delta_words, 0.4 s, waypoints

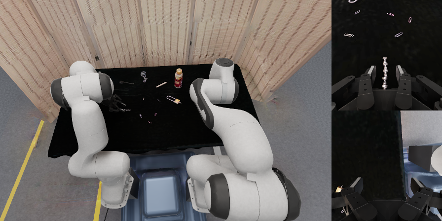R 230 843 509, 2 100 -5, -5 -5 -100, 85. L -307 1095 678, 71 70 -7, -9 -2 -100, 38. Camera 1131, 0 86 51, 100 0 0

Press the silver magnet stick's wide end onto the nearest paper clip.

L right 2 down 18 away 4 tipaway 1 open 1
